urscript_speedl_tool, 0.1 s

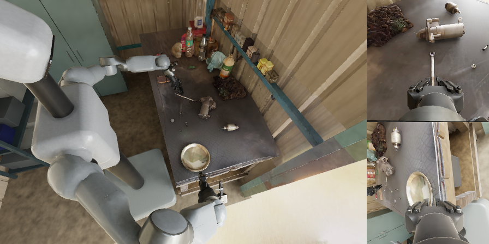R 95 950 251, -10 70 71, 11 71 -69, 20. L -9 953 894, 51 83 -25, -45 0 -89, 21. Camera 995, 0 84 54, 100 0 0

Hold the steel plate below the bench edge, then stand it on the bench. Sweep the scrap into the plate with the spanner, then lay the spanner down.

speedl(in_tool([-0.008, 0.009, 0.053, 0.00, 0.00, 0.00]), a=5) # right
rq_move(202) # right
speedl(in_tool([-0.035, 0.001, 0.056, 0.00, 0.00, 0.00]), a=5) # left
rq_move(195) # left
